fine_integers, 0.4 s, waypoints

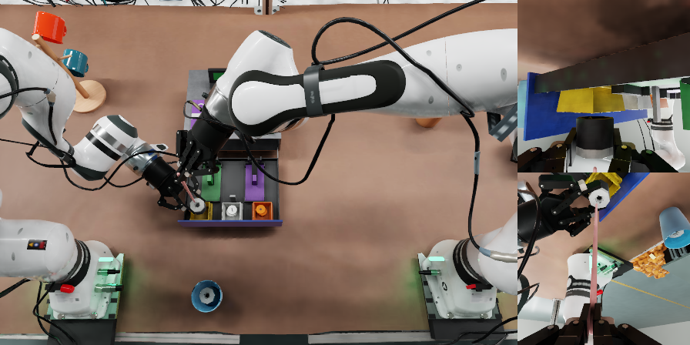R 165 202 325, -47 58 -67, -77 -63 -1, 7. L 158 206 93, -59 -76 -27, 79 -62 2, 40. Camera -99 22 1033, 36 1 -93, 0 -100 -1
16513,20172,32495,-23372,11024,10405,706,15838,20631,9321,19389,9272,-14522,3952

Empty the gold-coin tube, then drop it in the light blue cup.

16343,20032,32578,-23419,11038,10451,0,15549,20789,9473,19386,9343,-14595,0
